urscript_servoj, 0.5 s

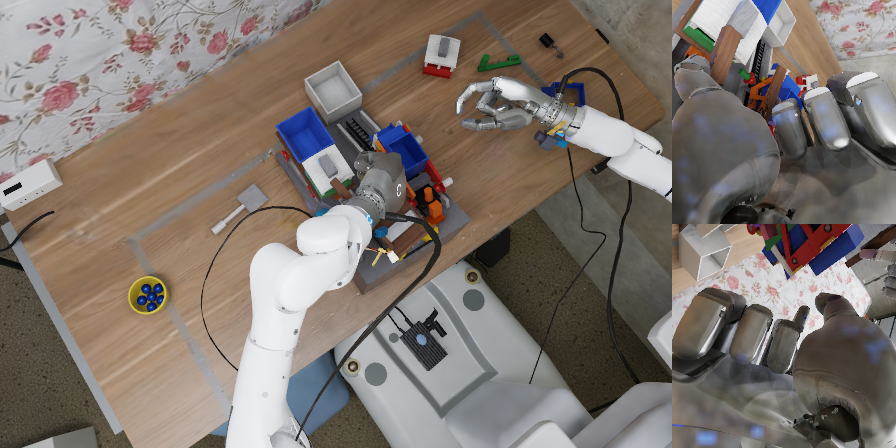R joints -74 -47 0 -103 18 24 13, 499 -180 263, 18 95 -26, -98 18 0, 12, tips -57 -150 233, -54 -168 233, -29 -143 139, -8 -143 134, 11 -149 126. L joints 8 50 34 -117 65 -66 -22, 504 59 283, 72 8 -69, 11 -99 -1, 80, tips -76 123 221, -78 221 221, -33 153 124, -12 156 120, 8 161 112. Camera 275 271 1205, 20 -14 -97, -58 -81 0
servoj([-1.2953, -0.8262, -0.0004, -1.7999, 0.3209, 0.4249, 0.2184]) # right
rq_move(223) # right
set_thumb([-0.057, -0.150, 0.233]) # right
set_index([-0.054, -0.168, 0.233]) # right
set_middle([-0.029, -0.143, 0.139]) # right
set_ring([-0.008, -0.143, 0.134]) # right
set_little([0.011, -0.149, 0.126]) # right
servoj([0.1463, 0.8700, 0.5915, -2.0498, 1.1362, -1.1460, -0.3859]) # left
rq_move(41) # left
set_thumb([-0.076, 0.123, 0.221]) # left
set_index([-0.078, 0.221, 0.221]) # left
set_middle([-0.033, 0.153, 0.124]) # left
set_ring([-0.012, 0.156, 0.120]) # left
set_little([0.008, 0.161, 0.112]) # left

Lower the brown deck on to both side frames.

rq_move(218) # right
servoj([-0.0606, 0.6396, 0.8445, -1.9008, 1.2046, -1.1189, -0.3365]) # left
rq_move(155) # left
set_index([-0.078, 0.222, 0.221]) # left
